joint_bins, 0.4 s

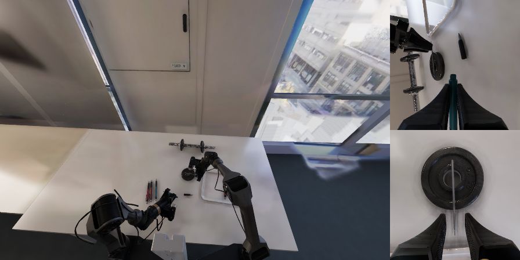R joints 25 130 -98 24 54 -69, 407 -34 33, 2 32 -95, 99 -15 -3, 26. L joints -55 94 -10 -21 -50 83, 233 94 69, 71 -45 -55, -53 18 -83, 9. Camera -100 -42 952, 71 4 -71, 6 -100 1

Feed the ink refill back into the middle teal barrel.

129 128 131 127 124 128 13 128 128 128 128 128 128 0
